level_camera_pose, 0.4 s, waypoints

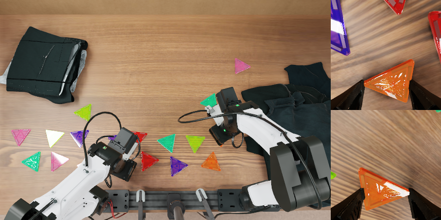R 214 886 206, 0 100 0, 85 0 53, 62. L -155 886 85, 0 100 -1, 92 0 -40, 62. Camera 899, 0 95 32, 100 0 0
R553721302500600500585500553062 L461721271500600499592500460062

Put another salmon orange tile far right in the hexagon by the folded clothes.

R553717302500600501586499552056 L461717272500600499592500461056
